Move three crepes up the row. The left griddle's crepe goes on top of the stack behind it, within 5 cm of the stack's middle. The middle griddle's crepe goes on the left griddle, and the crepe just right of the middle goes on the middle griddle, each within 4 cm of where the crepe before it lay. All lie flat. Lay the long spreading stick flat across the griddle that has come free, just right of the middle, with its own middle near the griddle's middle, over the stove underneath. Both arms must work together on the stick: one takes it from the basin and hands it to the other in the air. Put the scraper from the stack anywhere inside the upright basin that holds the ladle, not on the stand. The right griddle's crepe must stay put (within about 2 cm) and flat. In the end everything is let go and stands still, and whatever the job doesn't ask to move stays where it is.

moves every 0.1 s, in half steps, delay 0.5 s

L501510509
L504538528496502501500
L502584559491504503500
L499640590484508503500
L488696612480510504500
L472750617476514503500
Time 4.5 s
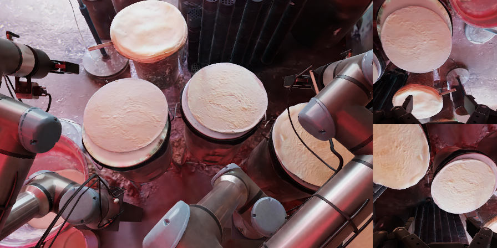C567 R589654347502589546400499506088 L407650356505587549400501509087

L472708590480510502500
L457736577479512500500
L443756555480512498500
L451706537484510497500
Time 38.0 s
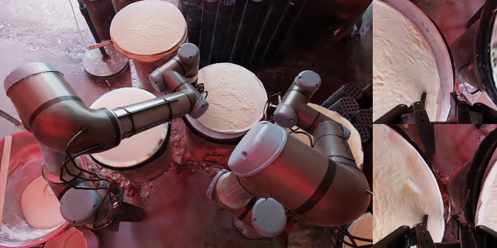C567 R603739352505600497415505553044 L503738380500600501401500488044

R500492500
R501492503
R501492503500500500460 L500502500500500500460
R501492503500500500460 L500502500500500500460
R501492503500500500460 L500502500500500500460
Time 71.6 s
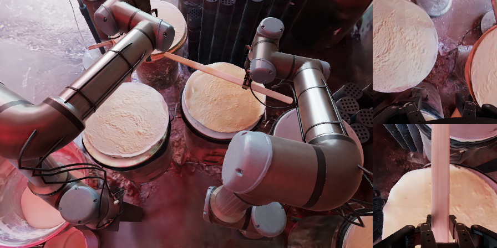C567 R572714382500600500453500412032 L463691404500600500491500600062

R654522356499566502490
R656526331499574502490
R645532313499578502490
R639536290500586500490
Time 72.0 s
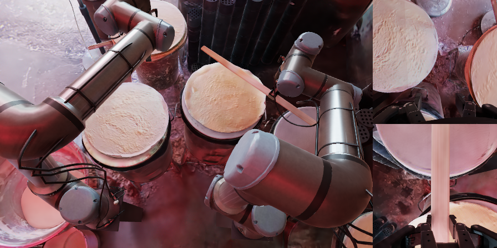C567 R598716368500600500430500429032 L463691404500600500491500600062

R603530331500568500490
R586532328500568500490
R569534333500566500490
R557536333500566500490
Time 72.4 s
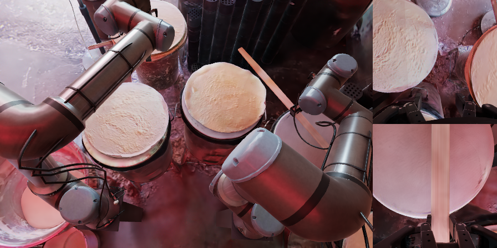C567 R616719351500600500413500450032 L463691404500600500491500600062

R545534344500562500490
R531530367500554500490
R521524402499540502490
R510516436499526502490
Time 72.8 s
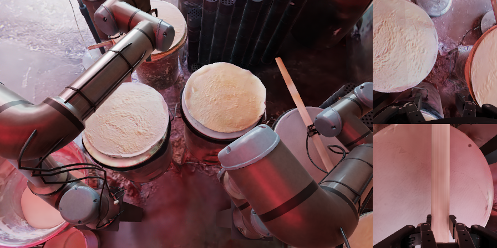C567 R631722329500600500402500479032 L463691404500600500491500600062

R503510463499516502490
R500506481500508500490
R499504491
R497504495
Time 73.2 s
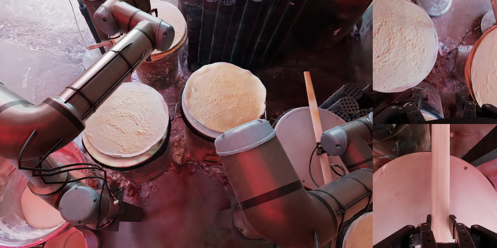C567 R638726311500600500400500505032 L463691404500600500491500600062

hold
hold
R500520500497500501490
R500552500493500502490
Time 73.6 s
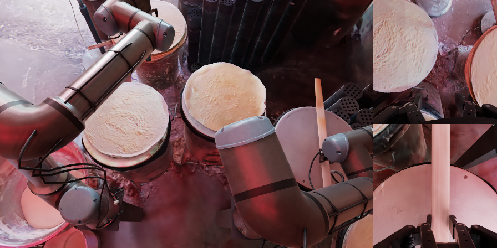C567 R639727305500600500401500514032 L463691404500600500491500600062

R500570500489500503490
R497562501491500501490
R497544501493500502490
R497526501
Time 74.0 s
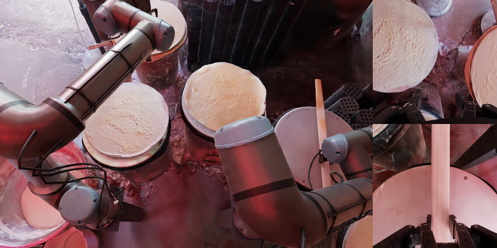C567 R639728304500600500401500514032 L463691404500600500491500600062

R499512502
R499506502
hold
hold
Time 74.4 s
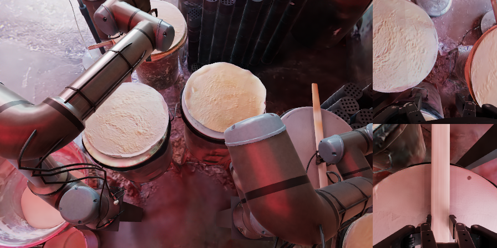C567 R639734304500600497401500514032 L463691404500600500491500600062

R500498500500498500524
R500496500500498500524
R500450500500498500524
R500406500500500500524
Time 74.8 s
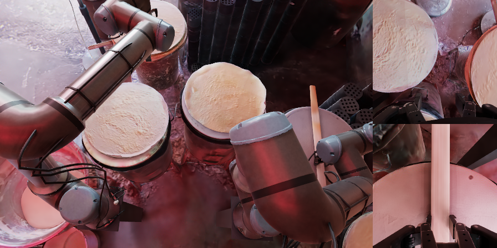C567 R638736304499600496401500515032 L463691404500600500491500600062

R502362501501500498519
R502332501501500498505
R500316500
R498356499
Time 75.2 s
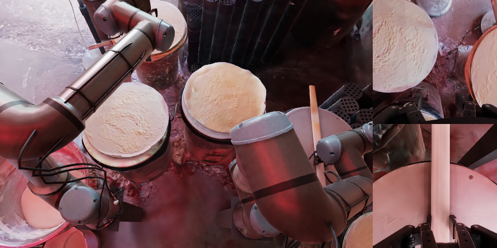C567 R638736304499600496401499514035 L463691404500600500491500600062

R498352499
R498394499
R498426499
R499456497
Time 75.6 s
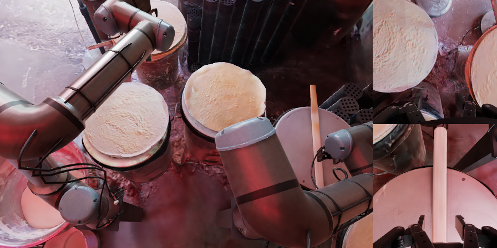C567 R639720305499600496401500514056 L463691404500600500491500600062

R499476497
R501488498
R501492498
R500496500
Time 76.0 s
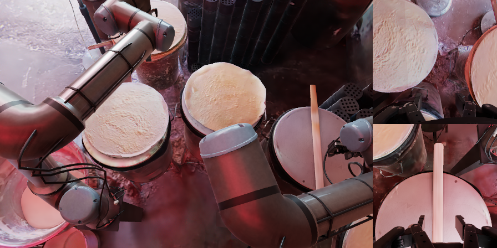C567 R639706305499600496401500514056 L463691404500600500491500600062

hold
hold
hold
hold
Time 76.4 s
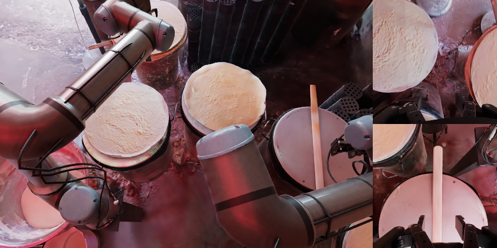C567 R638702304499600496401500514056 L463691404500600500491500600062

L488506517
L454522567500494500500
L395546635499488497500
L321578702499480496500
L340570676499482496500
L277598702501478496500
L326578646501484498500
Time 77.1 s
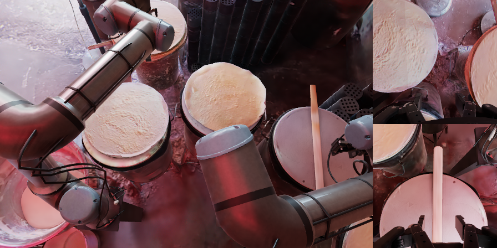C567 R638701304500600496401500514056 L462691405500600500491500600062

L267604661501480496500
L318582619501486498500
L270602625501482496500
L323580589501486498500
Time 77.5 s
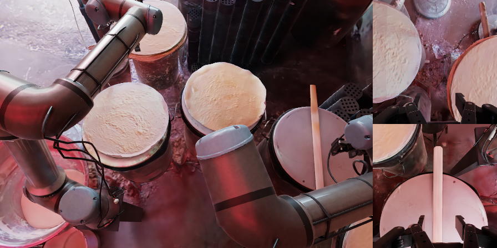C567 R638701304500600496401500514056 L447697424501600500484500599062

L301588586501486498500
L328578565501488498500
L372560548501492498500
L416540528
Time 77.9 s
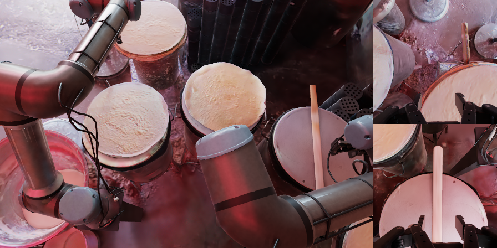C567 R638702304500600496401500514056 L422708443503600501477500597062

L453524515
L477514507
L490508505
L495506503
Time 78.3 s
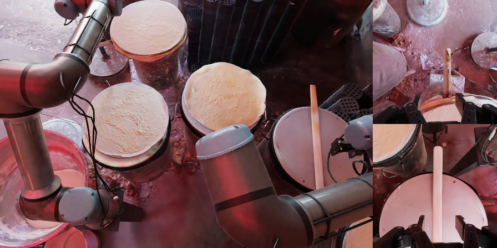C567 R638702304500600496401500514056 L399718453503600501471500596062

L499504502
hold
hold
hold
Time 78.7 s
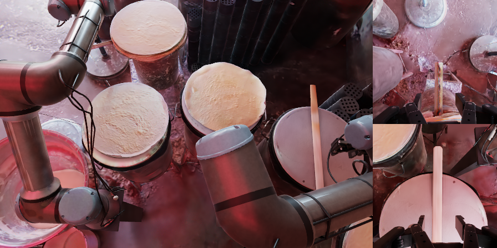C567 R638702304499600496401500514056 L392721456504600501470500595062

hold
hold
L505536504
L512606508
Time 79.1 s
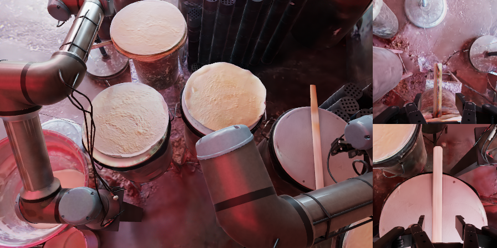C567 R638702304499600496401500514056 L391722456504600501470500595062

L517642507
L513628504
L510592501
L506554500
L503528499
L501512498
hold
L498494499
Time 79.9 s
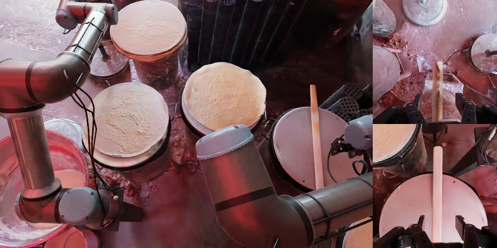C567 R638701304499600496401500514056 L393736457504600502470500595062

L500490500
L500490500
L500490500
L499490502
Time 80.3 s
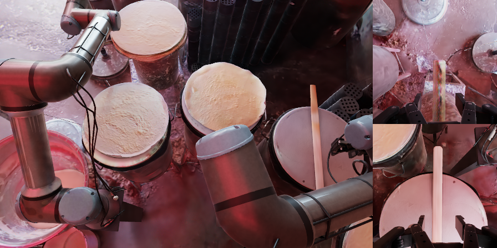C567 R638701304500600496401500514056 L393741457504600501470500595062

L499490502
L499492502
L499496502
hold
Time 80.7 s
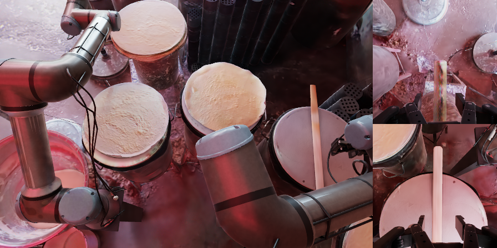C567 R638701304500600496401500514056 L393741457504600501470500595062

hold
L500502500500500500460
L500502500500500500460
L500502500500500500460
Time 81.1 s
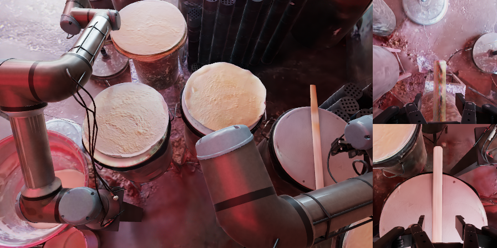C567 R638701304500600496401500514056 L393740457504600501470500595062

hold
L500502500500500500460
L500502500500500500466
L500502500500500500478
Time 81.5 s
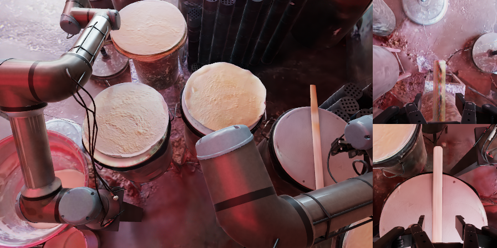C567 R638701304500600496401500514056 L393739457504600501470500595062

L501502498500500500478
L501502498498500499480
L499502497498500499480
L501502498498500499480
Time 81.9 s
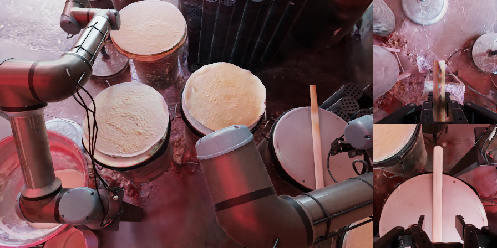C567 R638701304500600496401500514056 L393739457504600502470500595022

hold
hold
hold
hold
L488502498
